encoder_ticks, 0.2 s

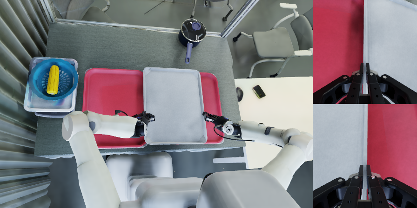R joints -86 -53 144 -100 -41 6 -15, 398 -296 111, 57 28 -77, -1 -94 -35, 8. L joints -75 21 -119 -103 70 35 37, 404 49 111, 57 -28 -77, -1 -94 33, 8. Camera 151 201 1140, 28 -20 -94, -5 -98 19
1069,1440,3684,914,1582,2117,1872,8,1193,2281,692,877,2844,2449,2468,8

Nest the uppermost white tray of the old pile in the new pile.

1063,1403,3702,963,1612,2058,1906,0,1206,2215,721,916,2878,2472,2488,0
